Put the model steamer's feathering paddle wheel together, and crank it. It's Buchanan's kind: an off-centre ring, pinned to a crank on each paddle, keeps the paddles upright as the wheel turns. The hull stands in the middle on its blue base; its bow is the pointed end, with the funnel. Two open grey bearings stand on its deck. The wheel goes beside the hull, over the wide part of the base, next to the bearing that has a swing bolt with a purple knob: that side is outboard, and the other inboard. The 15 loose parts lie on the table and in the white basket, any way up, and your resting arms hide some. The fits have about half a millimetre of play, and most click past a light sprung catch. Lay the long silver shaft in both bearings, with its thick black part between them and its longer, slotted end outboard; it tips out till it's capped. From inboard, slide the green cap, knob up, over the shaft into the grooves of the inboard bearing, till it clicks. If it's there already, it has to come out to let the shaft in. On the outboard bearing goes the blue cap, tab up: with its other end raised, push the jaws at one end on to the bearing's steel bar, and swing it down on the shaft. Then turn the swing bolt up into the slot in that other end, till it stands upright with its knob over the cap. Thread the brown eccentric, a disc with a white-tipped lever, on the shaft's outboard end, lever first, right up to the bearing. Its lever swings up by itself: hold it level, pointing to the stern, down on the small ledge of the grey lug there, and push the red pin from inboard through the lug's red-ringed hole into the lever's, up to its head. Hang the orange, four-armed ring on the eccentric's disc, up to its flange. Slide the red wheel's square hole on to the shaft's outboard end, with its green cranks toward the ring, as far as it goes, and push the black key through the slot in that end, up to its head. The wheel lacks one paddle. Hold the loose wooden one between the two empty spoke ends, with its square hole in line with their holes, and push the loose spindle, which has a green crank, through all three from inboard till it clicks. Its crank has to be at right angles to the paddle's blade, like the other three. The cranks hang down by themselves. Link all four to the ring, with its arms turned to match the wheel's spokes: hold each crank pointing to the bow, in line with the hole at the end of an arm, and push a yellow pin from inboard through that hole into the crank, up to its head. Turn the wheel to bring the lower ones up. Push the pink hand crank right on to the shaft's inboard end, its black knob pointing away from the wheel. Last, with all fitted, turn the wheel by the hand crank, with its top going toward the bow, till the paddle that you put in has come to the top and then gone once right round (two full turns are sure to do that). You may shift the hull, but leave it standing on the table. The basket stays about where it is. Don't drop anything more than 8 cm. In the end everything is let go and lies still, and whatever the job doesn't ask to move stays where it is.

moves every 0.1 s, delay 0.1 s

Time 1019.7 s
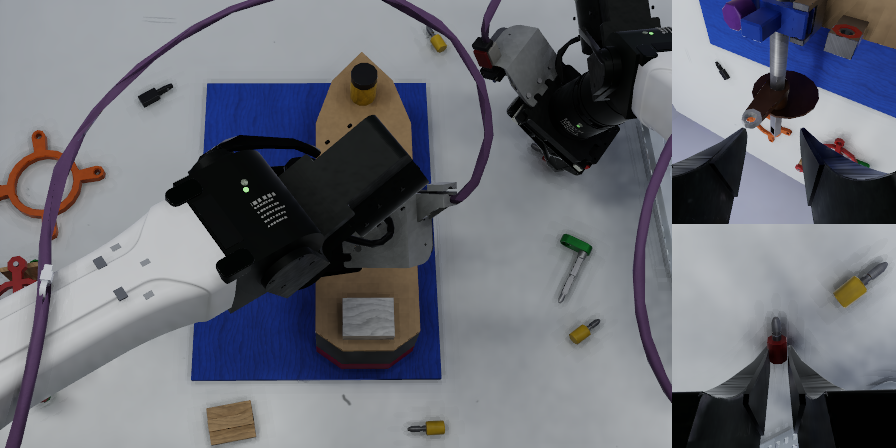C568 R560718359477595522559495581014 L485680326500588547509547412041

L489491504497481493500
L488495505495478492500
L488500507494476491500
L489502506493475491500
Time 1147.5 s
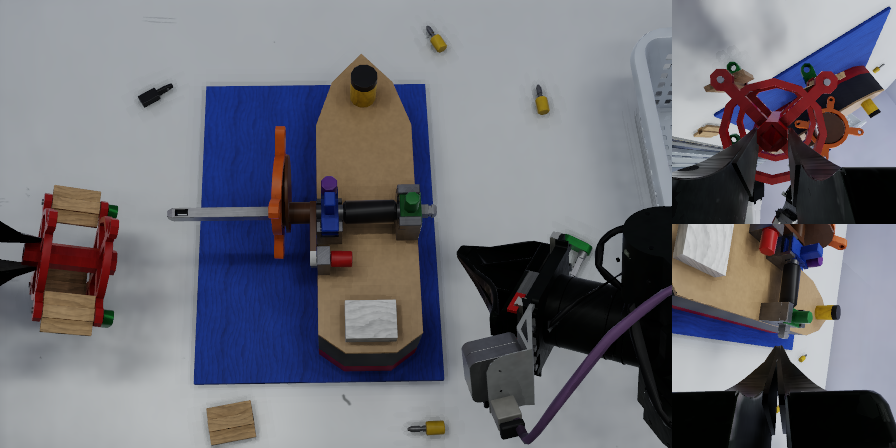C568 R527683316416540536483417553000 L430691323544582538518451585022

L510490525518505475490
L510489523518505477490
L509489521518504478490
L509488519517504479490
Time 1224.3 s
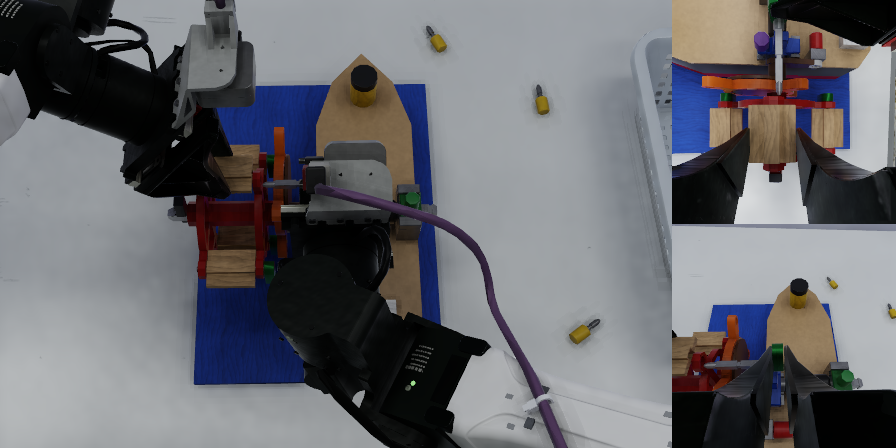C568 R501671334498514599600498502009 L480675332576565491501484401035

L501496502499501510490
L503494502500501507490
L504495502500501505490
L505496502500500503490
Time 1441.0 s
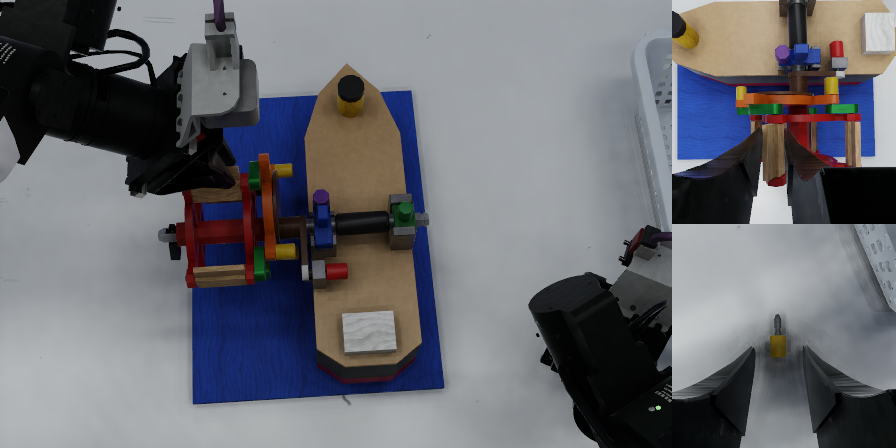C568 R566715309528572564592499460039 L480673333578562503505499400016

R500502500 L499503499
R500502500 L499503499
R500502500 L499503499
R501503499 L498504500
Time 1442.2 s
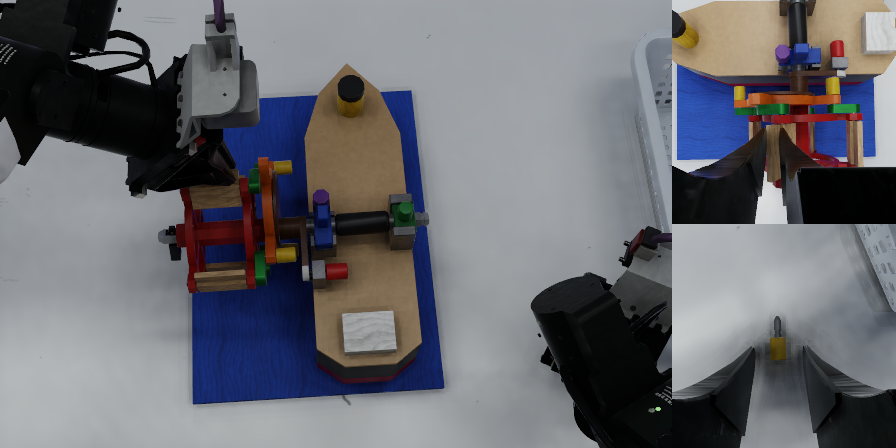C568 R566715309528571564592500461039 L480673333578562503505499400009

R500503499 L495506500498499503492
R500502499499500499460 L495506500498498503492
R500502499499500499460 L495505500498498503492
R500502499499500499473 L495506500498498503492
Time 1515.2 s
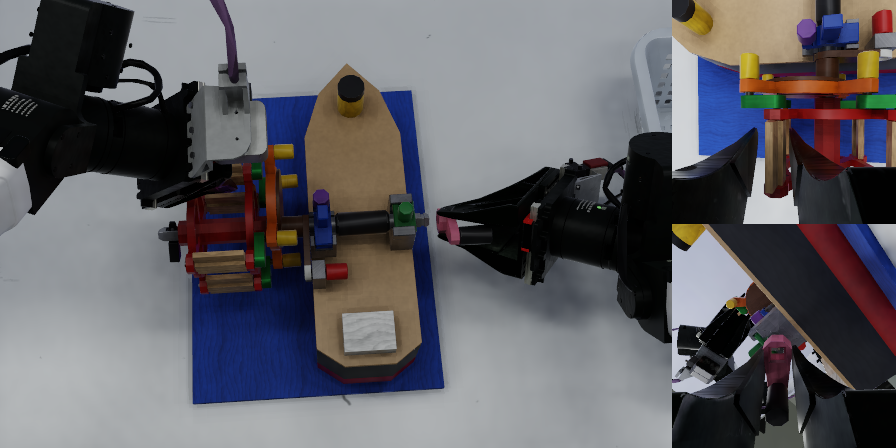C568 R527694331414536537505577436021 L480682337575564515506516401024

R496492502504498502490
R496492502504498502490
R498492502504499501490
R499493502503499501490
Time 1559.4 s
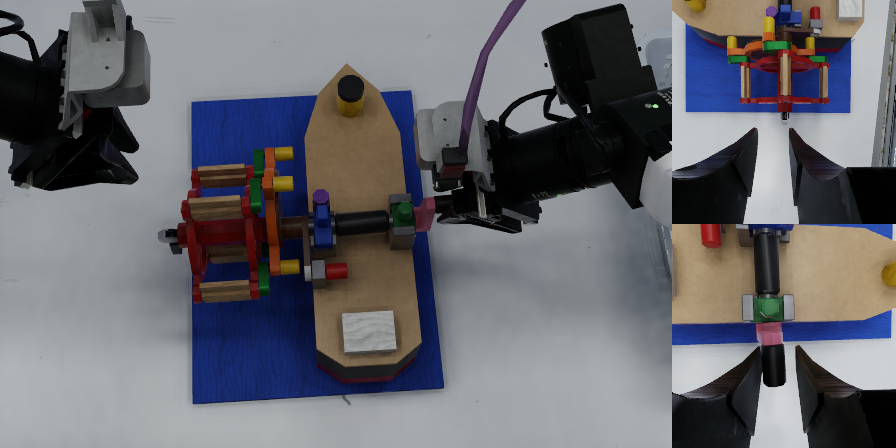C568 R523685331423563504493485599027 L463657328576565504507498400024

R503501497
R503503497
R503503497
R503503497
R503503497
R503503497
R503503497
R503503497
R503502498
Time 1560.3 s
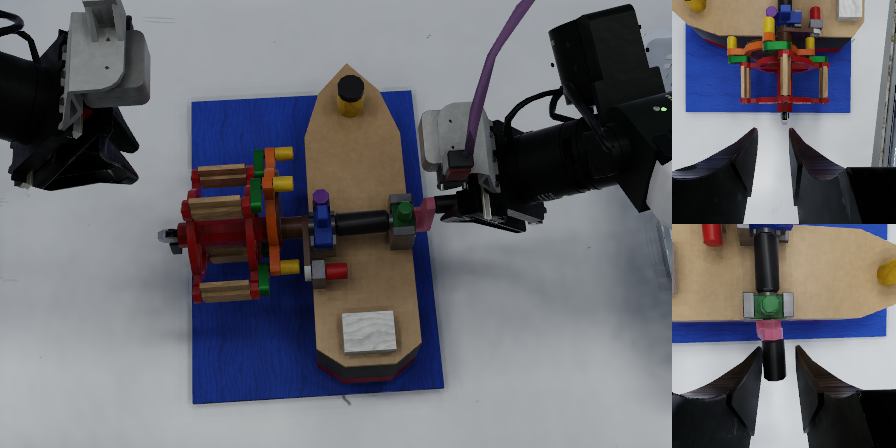C568 R523685330423563504493485599027 L463657328576565504507498400024

R502502499
R502501500
hold
hold
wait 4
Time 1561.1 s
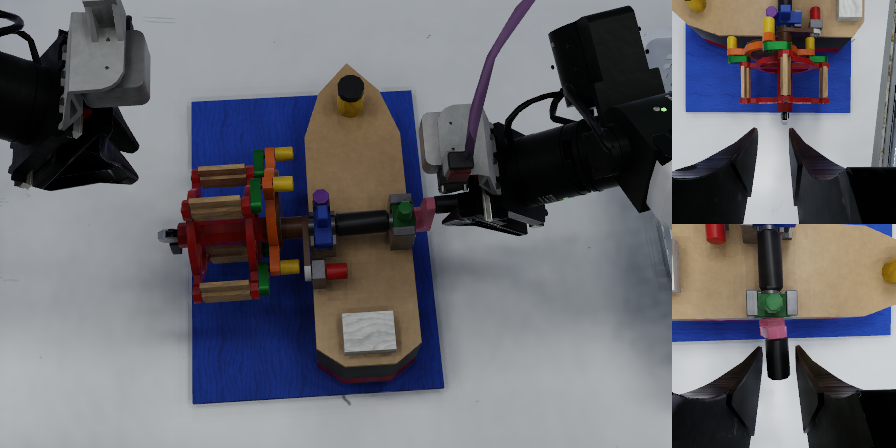C568 R524686330423564503493486599027 L463657328576565504507498400024

hold
hold
hold
hold
R500499500500500500473
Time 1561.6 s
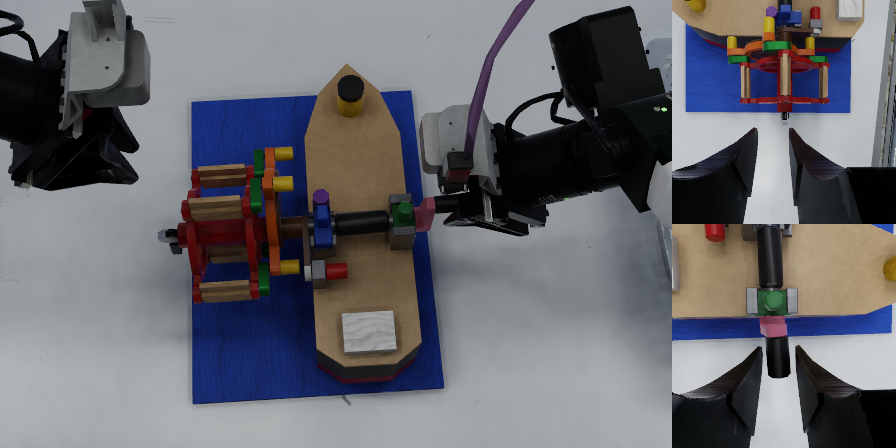C568 R524686330424565504493486599027 L463657328576565504507498400024

R499499500500500501473
R500499500500500500482
R500499500500500500485
R499499500500500501485
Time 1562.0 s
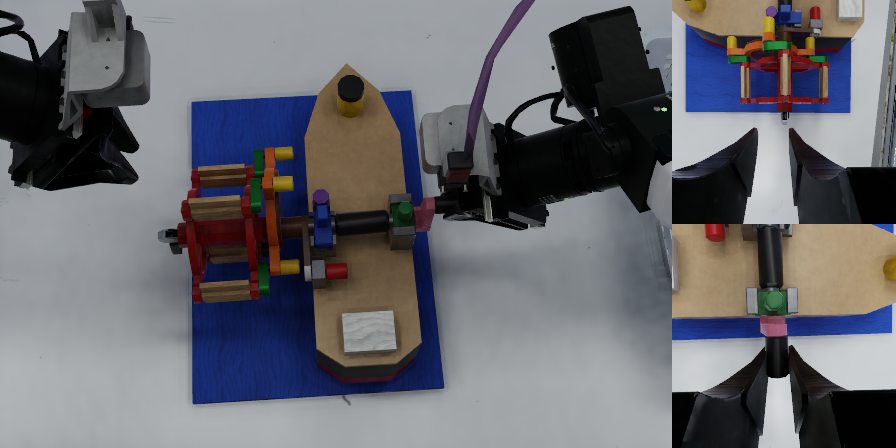C568 R524686330424565504493486599016 L463657328576565504507498400024

R499499501500500501485
R497500500
R495500498500499500490
R494500500
R493501502
R495501506
R495502510
R495504514
R494506518
R493509519
R493513520
R493516518
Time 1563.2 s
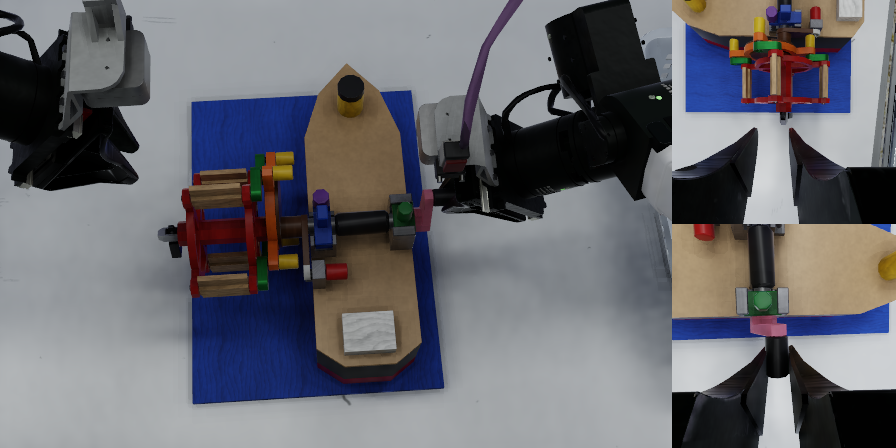C568 R524687333424565503493487599016 L463657328576565504507498400024

R493519517
R494522514
R494524511
R495525506
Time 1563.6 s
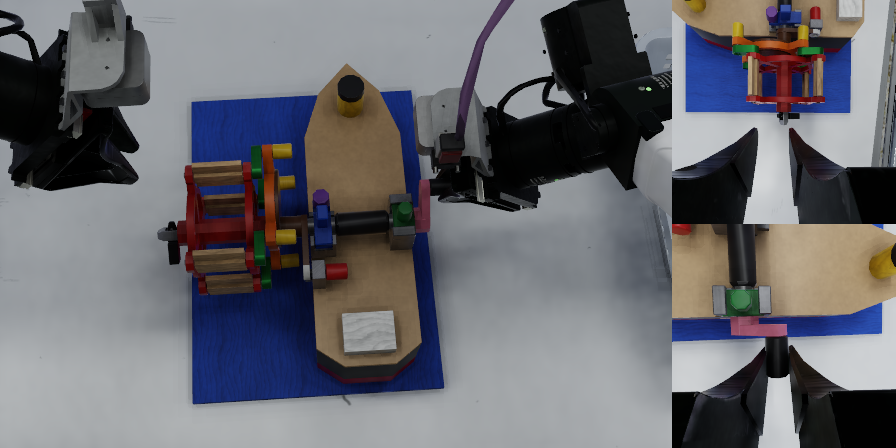C568 R524689336424565505493485599016 L463657328576565504507498400024

R495526503
R496524501
R495524498
R495524495497499500490
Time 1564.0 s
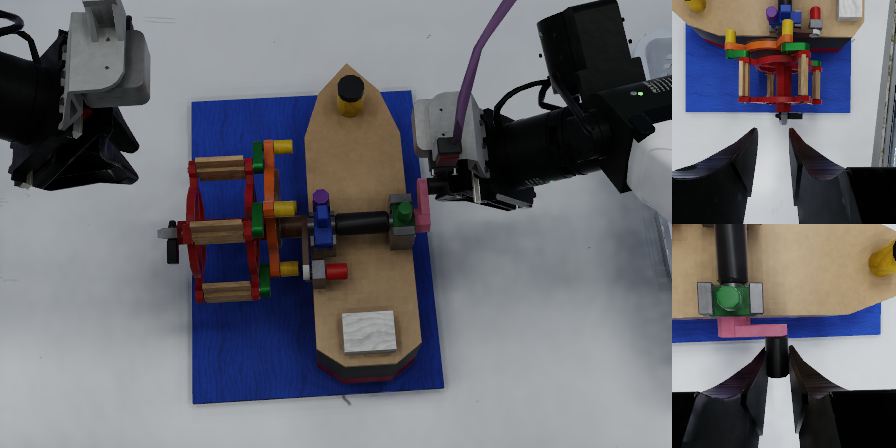C568 R523692337424564506493483598016 L463657328576565504507498400024

R495524493496499500490
R496523492496500500490
R497521492496500500490
R497519492495500499490
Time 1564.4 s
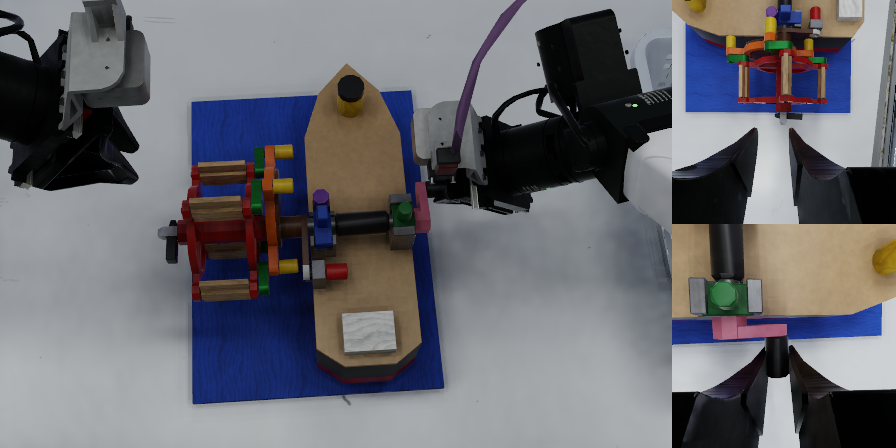C568 R523695338423564507493481598016 L463657328576565504507498400024

R497514493495500499490
R497511493495500499490
R497512493495500499490
R497512492494500499490
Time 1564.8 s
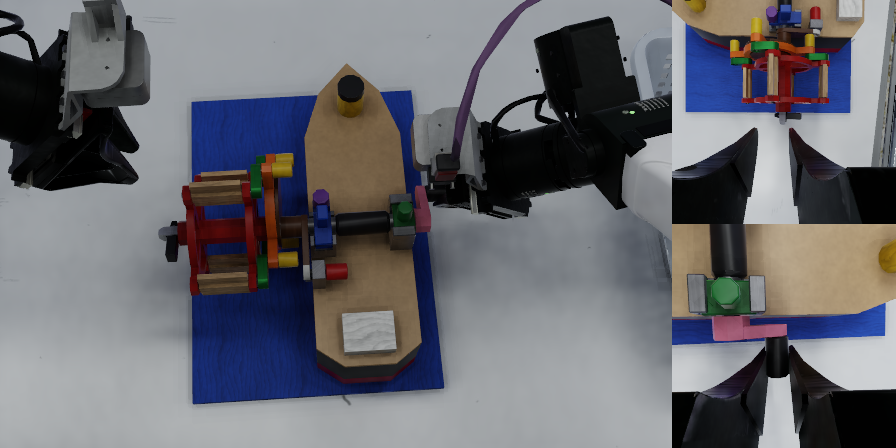C568 R523696337423564507493480598016 L463657328576565504507498400024

R497512492494500499490
R497512492494500499490
R497512492494500499490
R497512492494500499490
R497512492494500499490
R497511493495500499490
R497511493495500499490
R497509494496499500490
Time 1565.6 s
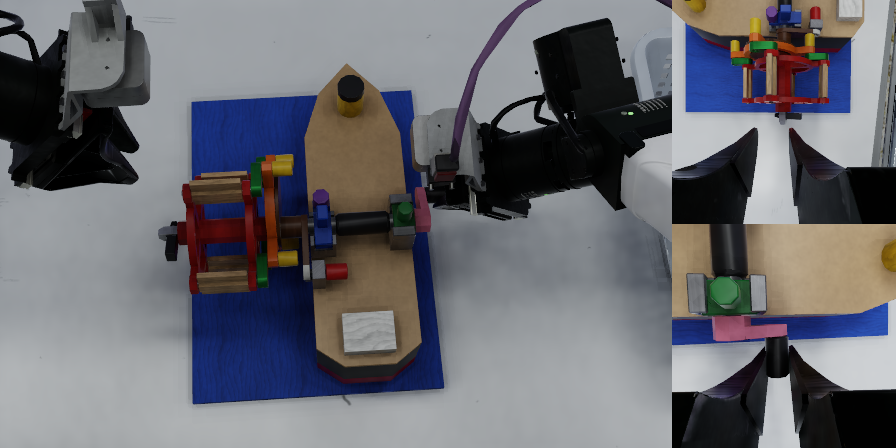C568 R523697337424564507493482598016 L463657328576565504507498400024

R497506496497499500490
R497504497
R497503498
R497503498
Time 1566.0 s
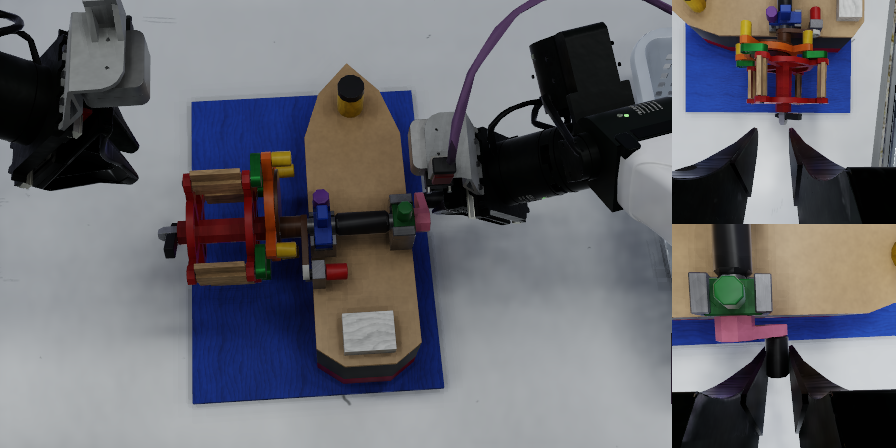C568 R523698336424565506493483598016 L463657328576565504507498400024

R497503498
R497503498
R497503498
R497502498
R497501499
R497499500
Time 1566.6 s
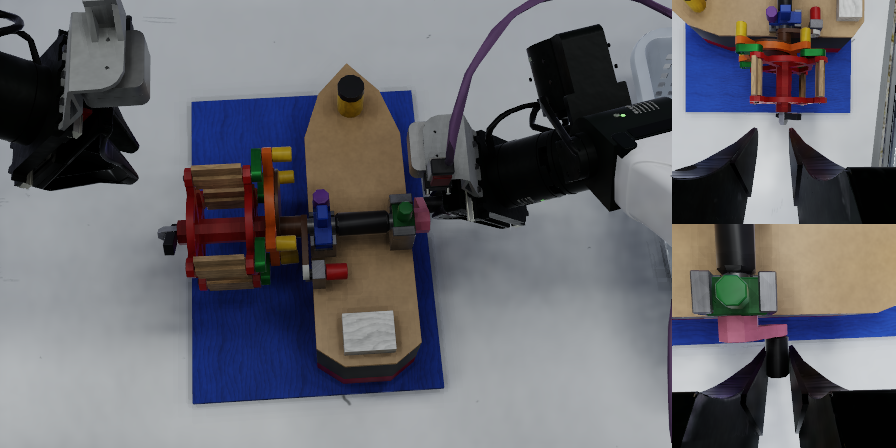C568 R523700336424565504493485599016 L463657328576565504507498400024

R497498501
R497498501
R497498501
R497498501
R497498501
R496499498
R496501496
R497503492
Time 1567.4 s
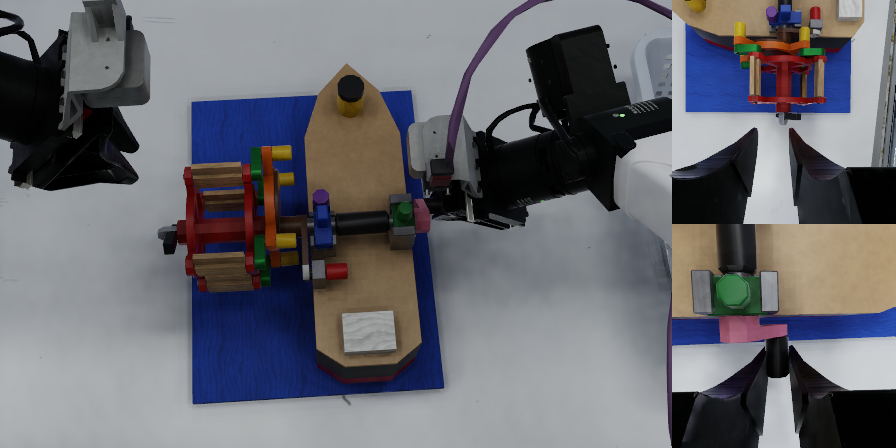C568 R523700335424565504493486599016 L463657328576565504507498400024

R498505489
R498504488
R498501488503500501490
R499500486503500500490
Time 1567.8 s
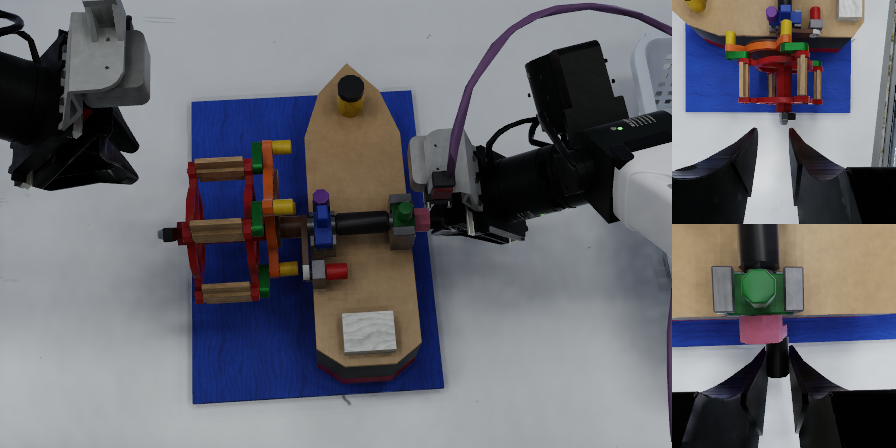C568 R523702332424565502493488599016 L463657328576565504507498400024

R500499483
R500495482
R500493480
R500489480
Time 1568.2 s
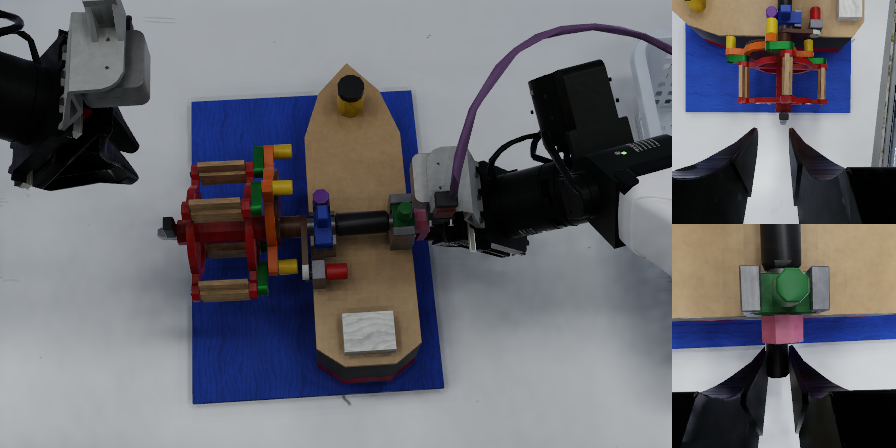C568 R524702329423564504493486599016 L463657328576565504507498400024

R500486480
R500481481
R499477482
R499474484
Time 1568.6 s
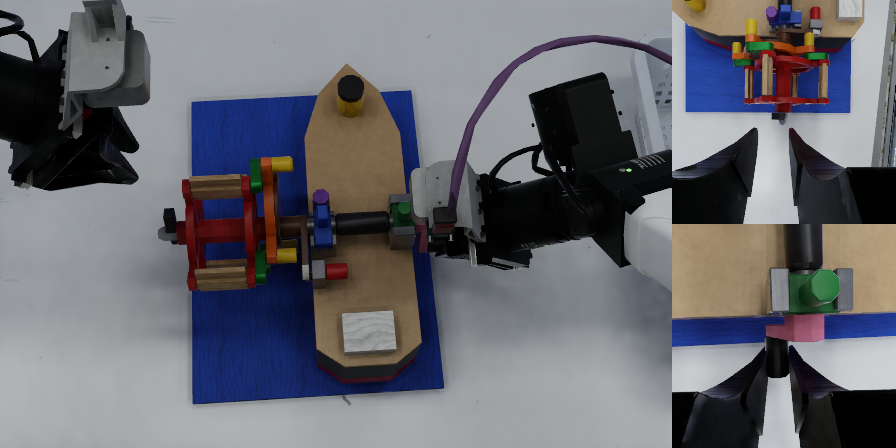C568 R524701326425566505494486599016 L463657328576565504507498400024

R498471487
R498469492502499503490
R497466496502499503490
R497465501502499503490
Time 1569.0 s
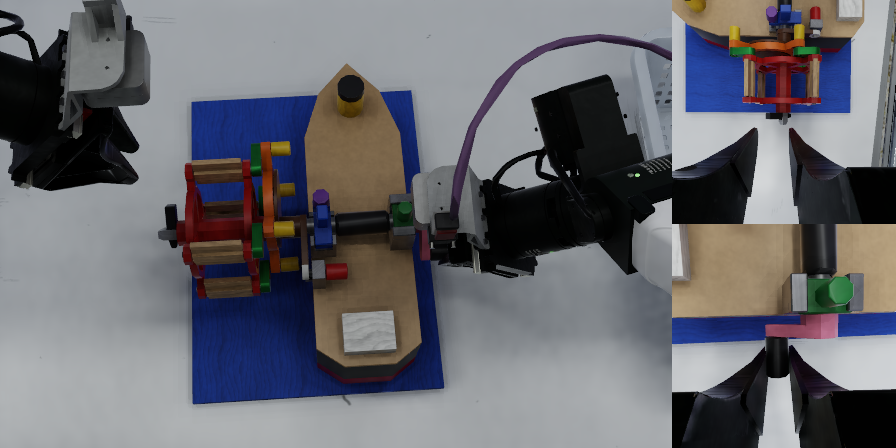C568 R524698323425567503493487599016 L463657328576565504507498400024

R497463506503499503490
R496462512504499504490
R496464516505499504490
R495468522507499505490
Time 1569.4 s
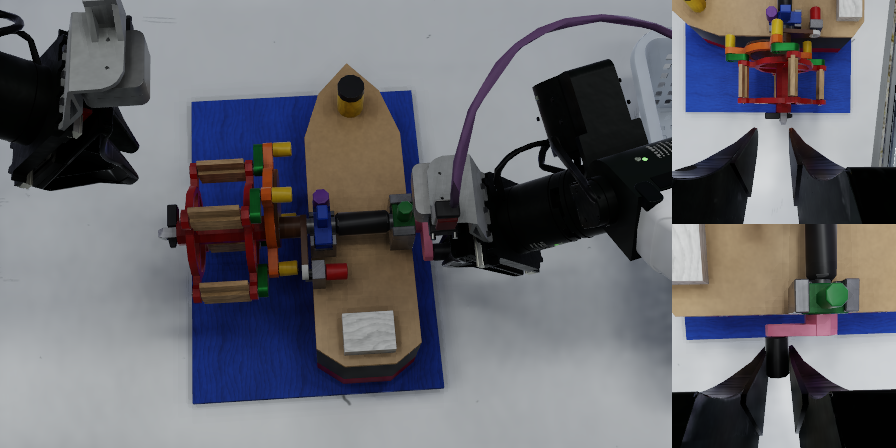C568 R525694322427568500493492599016 L463657328576565504507498400024

R495472527508499505490
R494475531509499506490
R493476536511499507490
R492477541513499507490
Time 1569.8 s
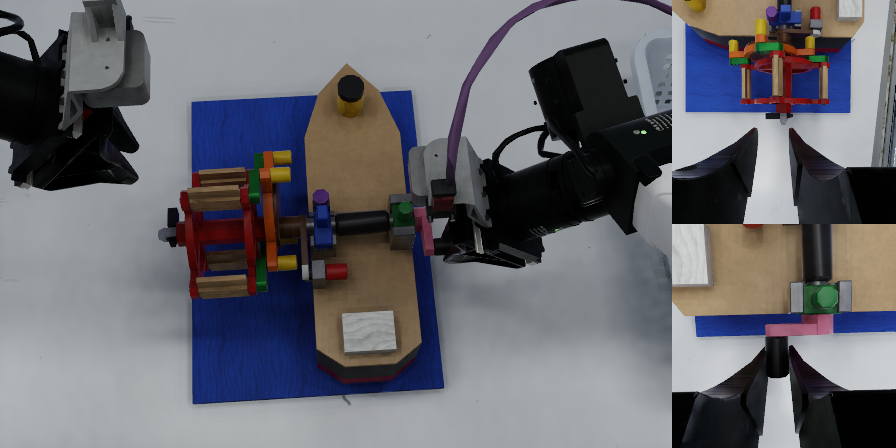C568 R525692322428569495493499600016 L463657328576565504507498400024

R491479546516499508490
R491481550519499508490
R491482553522499509490
R490482555524499509490
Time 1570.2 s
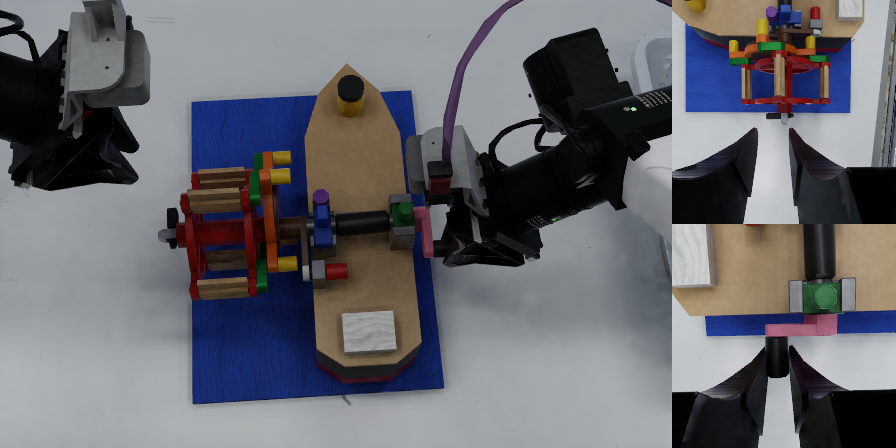C568 R525694321428569489494509599016 L463657328576565504507498400024

R490481557526499509490
R490481558527499509490
R490480559528499509490
R490480560529499509490
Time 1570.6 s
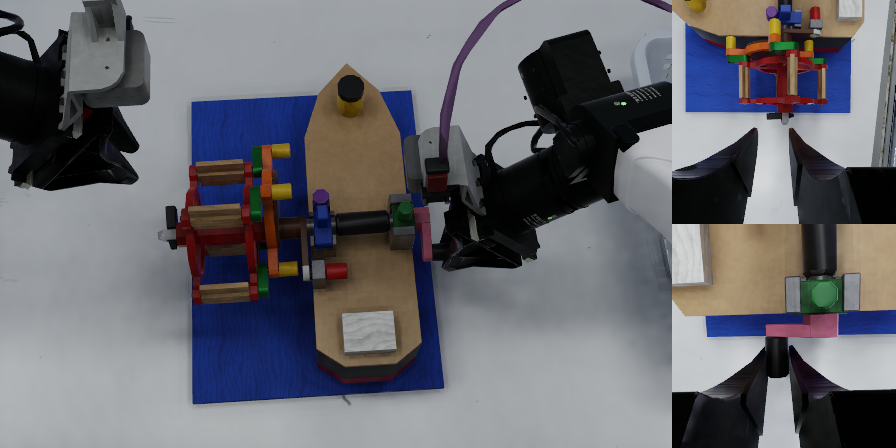C568 R525697322429569487494513599016 L463657328576565504507498400024

R490479560529499509490
R490477559530499509490
R490474558530499510490
R490472556529499510490
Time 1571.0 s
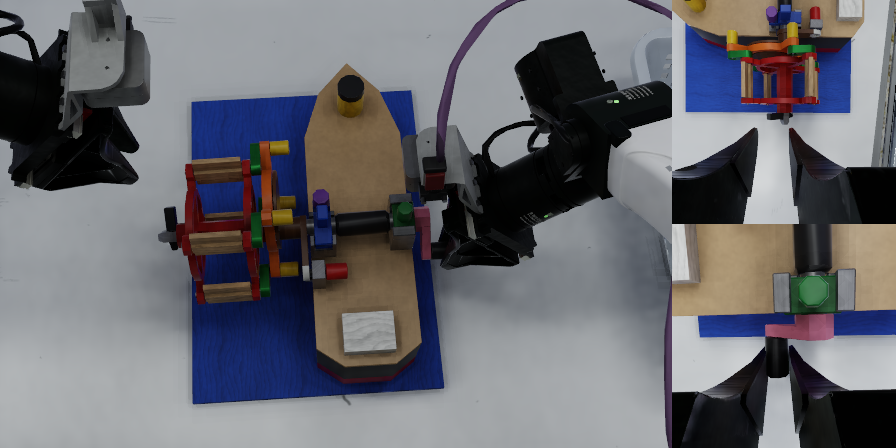C568 R525699323429569487494512599016 L463657328576565504507498400024

R490471555529499510490
R490471555529499510490
R490470554529499510490
R490470554529499510490
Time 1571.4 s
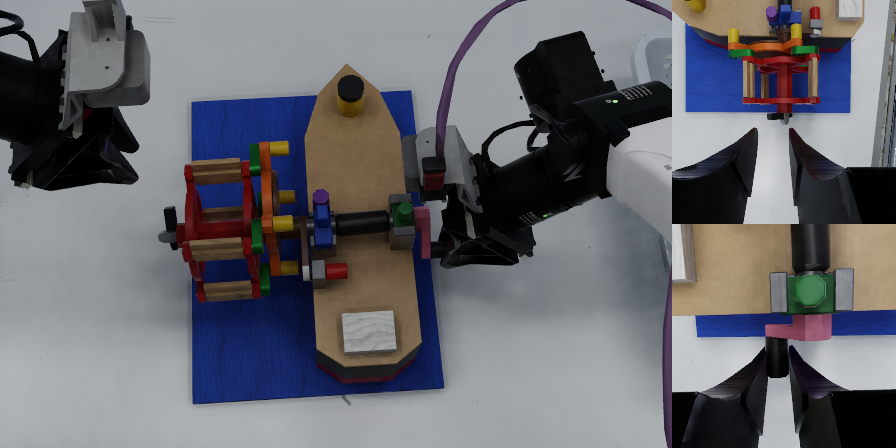C568 R525699323429569487493512599016 L463657328576565504507498400024

R490470554529499510490
R490470554529499510490
R490470554529499510490
R490470553528499509490
R490470553528500510490
R490470553528500510490
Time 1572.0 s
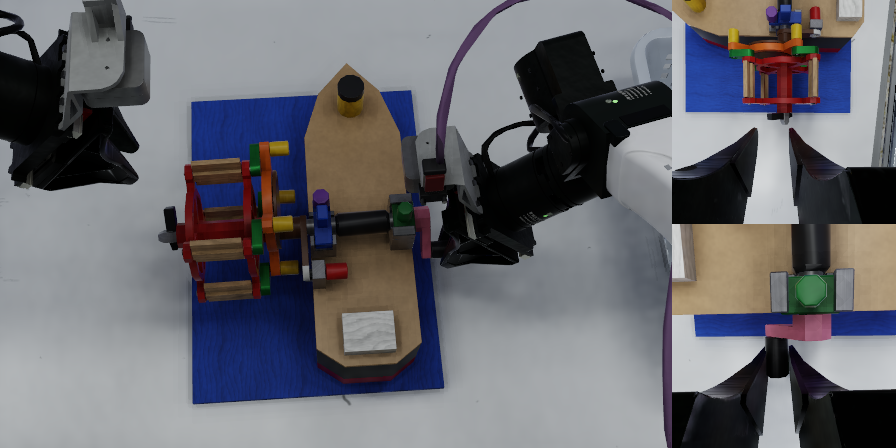C568 R525699323429569487493511599016 L463657328576565504507498400024

R490470553528500510490
R490470553528500510490
R490470553528500510490
R500500500500500500490
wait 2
R500499503
R500499502508500503490
R500499502515500505490
R499499501522500507490
R499495501525501508490
R500493500519501506490
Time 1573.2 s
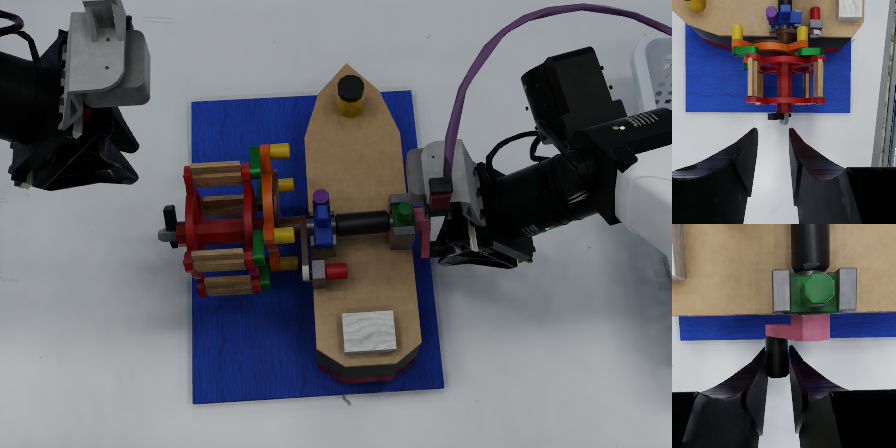C568 R524700324426567495492498600016 L463657328576565504507498400024

R500493500512501503490
R500493499506501501490
R501492496503501500490
R501490495
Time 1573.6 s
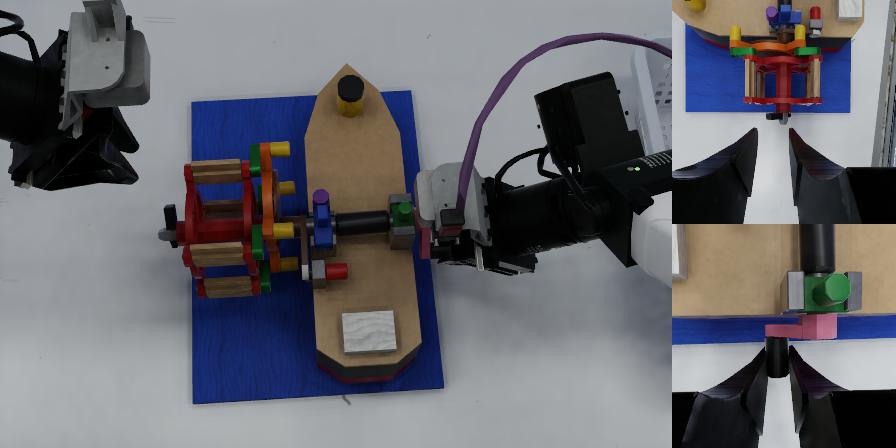C568 R524699324424565502492488599016 L463657328576565504507498400024

R501488495
R501486494
R501484494
R501483494
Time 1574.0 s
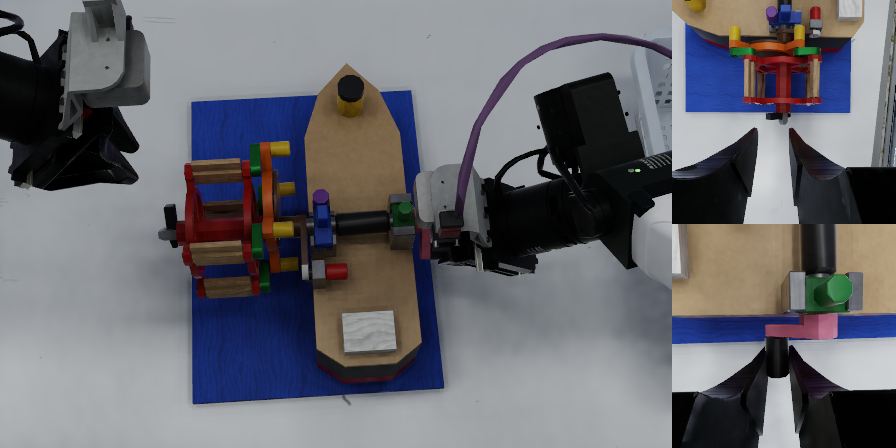C568 R524699323424565502492487599016 L463657328576565504507498400024

R501482495
R501484496
R501485497
R500486497
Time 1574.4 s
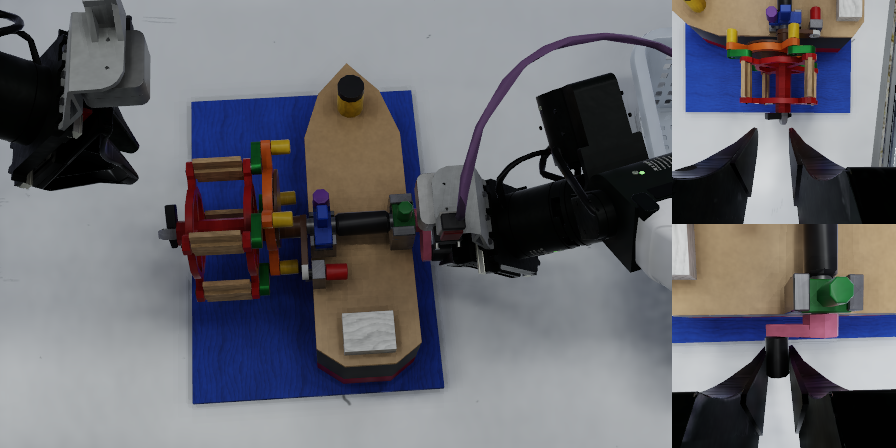C568 R524698323424565503492487599016 L463657328576565504507498400024

R500486498
R500486498
R500486498
R500486498
R500486498
R500486498
R500487498
R500490499
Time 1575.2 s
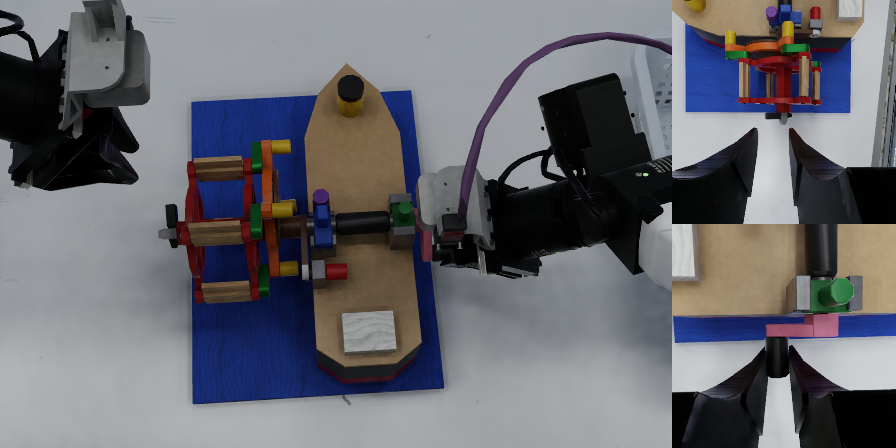C568 R525696322424565503493486599016 L463657328576565504507498400024

R500495501
hold
hold
hold
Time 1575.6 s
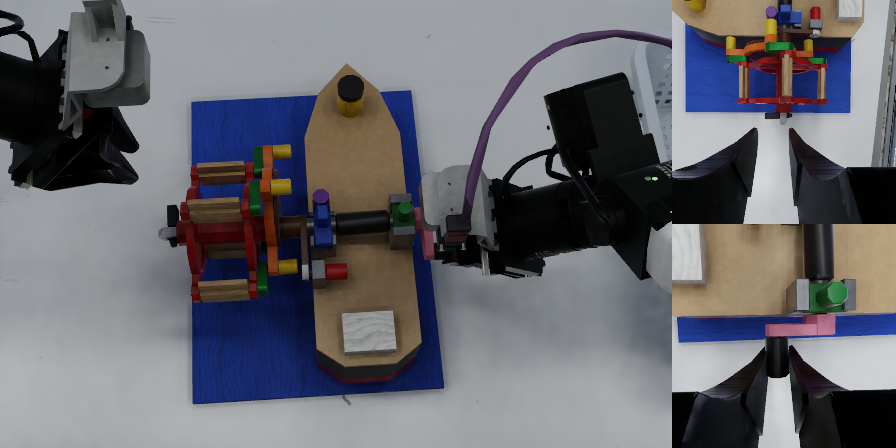C568 R525694322424565504493485599016 L463657328576565504507498400024

R499499501
R498498501
R498495501
R498492502
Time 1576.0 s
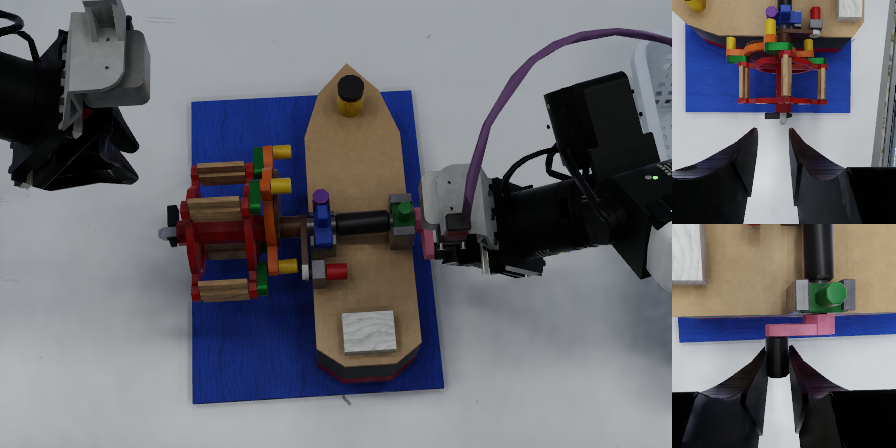C568 R525694322424565504493486599016 L463657328576565504507498400024

R499490504
R500490505
R499490506
R499490507
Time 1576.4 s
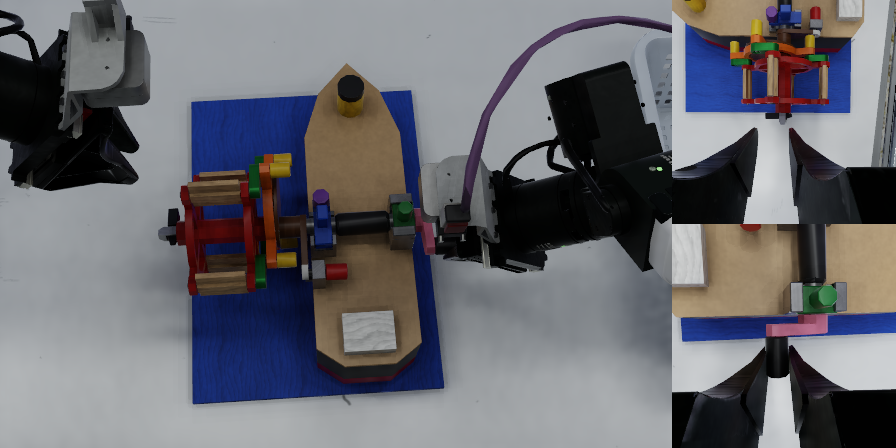C568 R525691322424565504494486599016 L463657328576565504507498400024

R499491508
R499492509
R498494509
R497495509
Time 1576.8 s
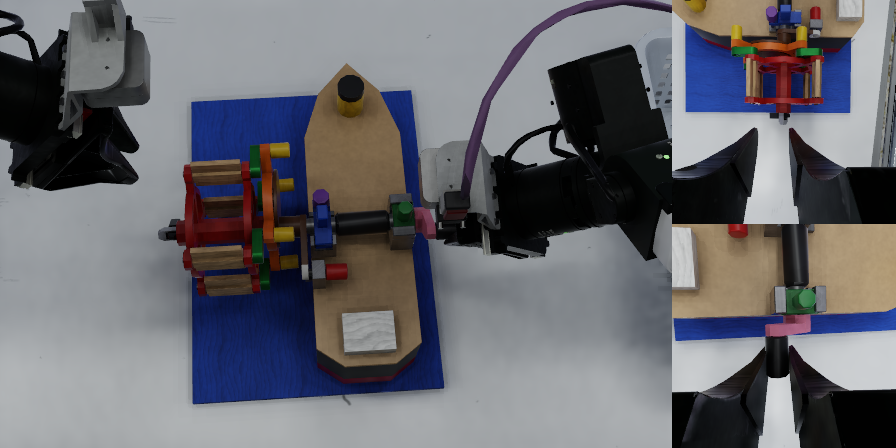C568 R524688325425566506494484599016 L463657328576565504507498400024

R497495511499499502490
R497494515500499503490
R497494518501499503490
R496495521501499504490
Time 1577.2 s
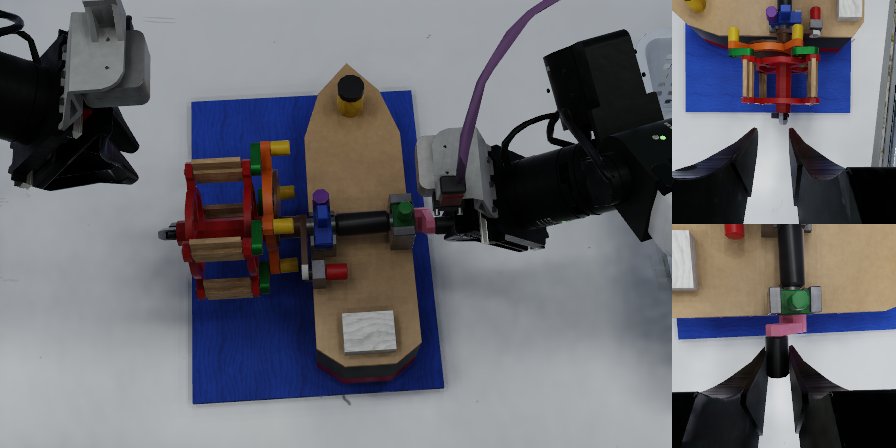C568 R524687326426567504494488599016 L463657328576565504507498400024

R496498522502498504490
R496500523503498504490
R496503524503498504490
R496506524503498504490
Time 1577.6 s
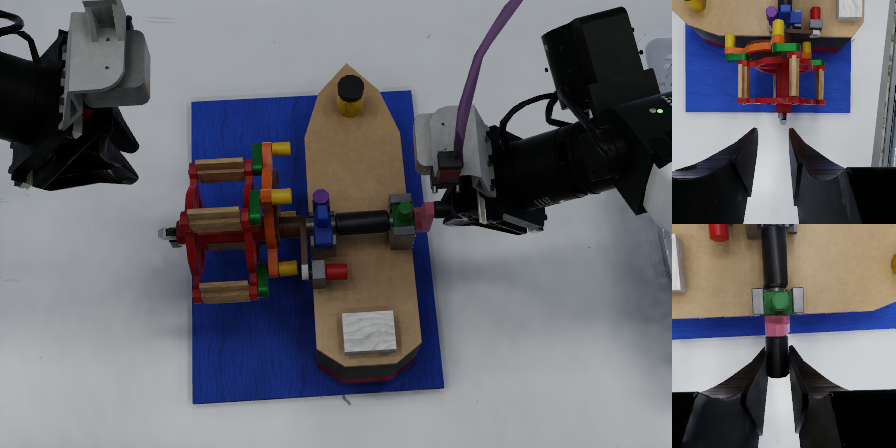C568 R524686330426567503494489599016 L463657328576565504507498400024

R496509523503498504490
R496512522503498504490
R496516521503498504490
R496519520504498503490
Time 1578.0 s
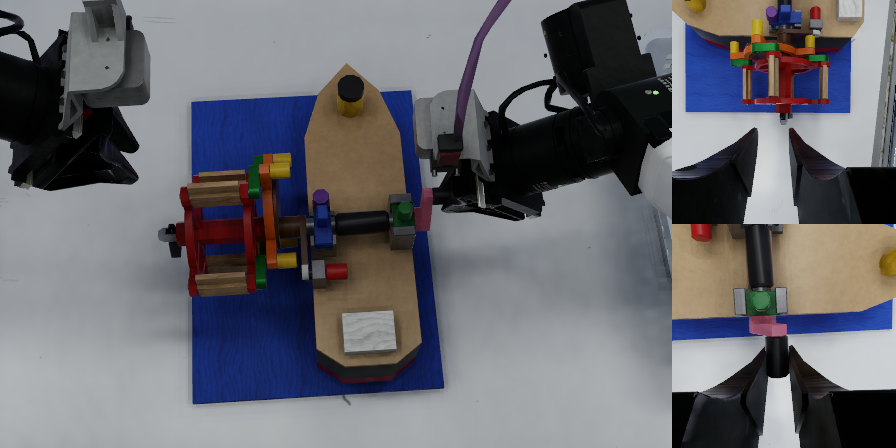C568 R524686332425566503495489599016 L463657328576565504507498400024

R496522519504498503490
R497524517503498502490
R497526513503498502490
R497528510502498502490
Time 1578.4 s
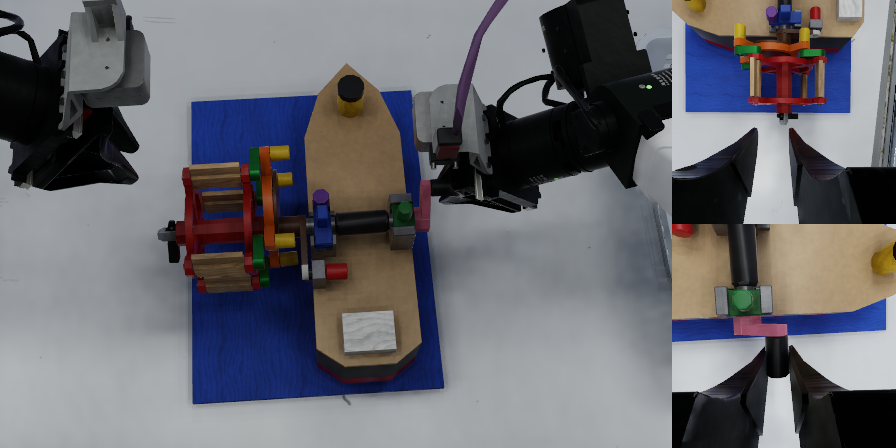C568 R524689335425566504495487599016 L463657328576565504507498400023

R498530506501498502490
R498531503
R498533500
R498533496
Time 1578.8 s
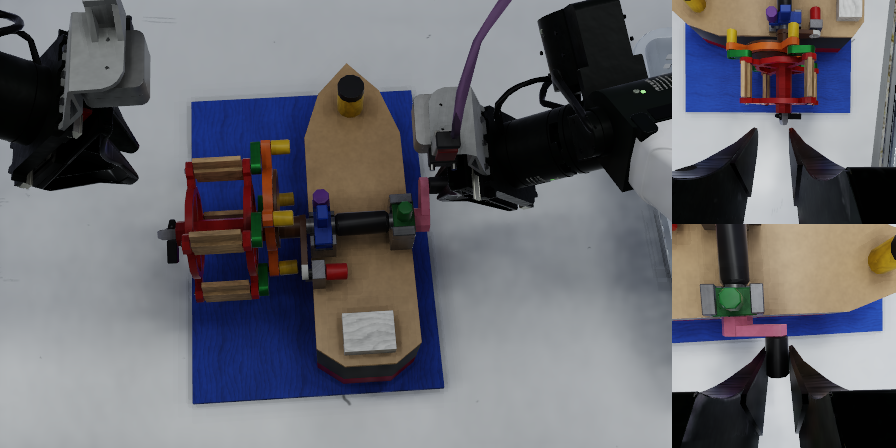C568 R524691337424565506495485599016 L463657328576565504507498400023

R498531494
R499529492498498500490
R500528489497498500490
R500526488496498500490
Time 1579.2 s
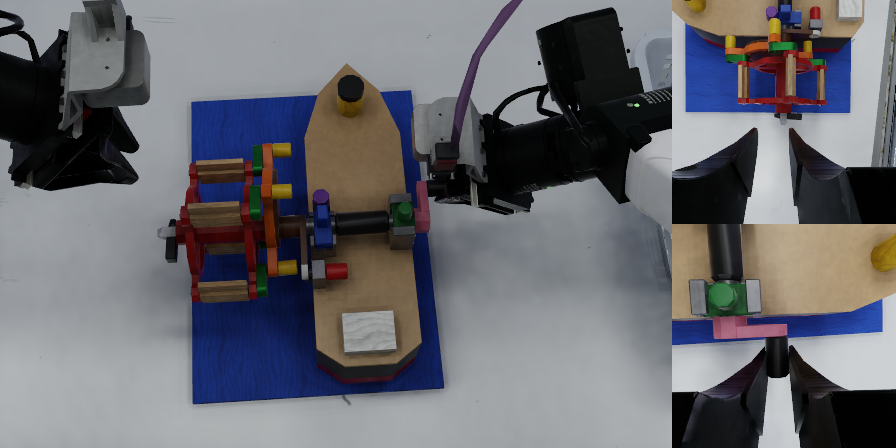C568 R524694338424564508495482598016 L463657328576565504507498400023

R501525486496498500490
R501523484495498499490
R501522484495498499490
R501519485495498499490
